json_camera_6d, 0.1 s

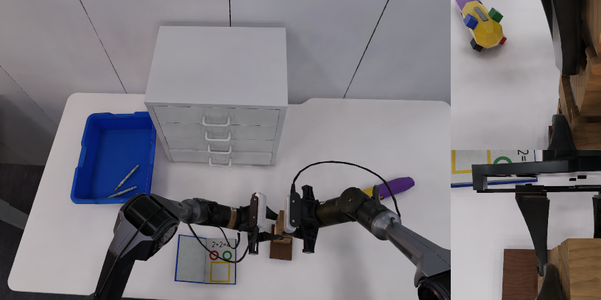R 162 191 878, -52 35 78, 9 -89 45, 46. L 146 214 928, 93 24 28, -9 89 -45, 46. Camera 1014, -4 -46 -89
{"right": {"position": [0.162, 0.191, 0.878], "rotation": [-0.851, -0.307, -0.427, 0.093, -0.887, 0.452], "gripper": 0.046}, "left": {"position": [0.146, 0.214, 0.928], "rotation": [0.360, -0.393, -0.846, -0.092, 0.888, -0.452], "gripper": 0.046}}

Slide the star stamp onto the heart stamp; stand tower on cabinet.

{"right": {"position": [0.161, 0.193, 0.879], "rotation": [-0.849, -0.309, -0.428, 0.088, -0.882, 0.463], "gripper": 0.000}, "left": {"position": [0.147, 0.216, 0.927], "rotation": [0.360, -0.392, -0.846, -0.091, 0.888, -0.450], "gripper": 0.000}}
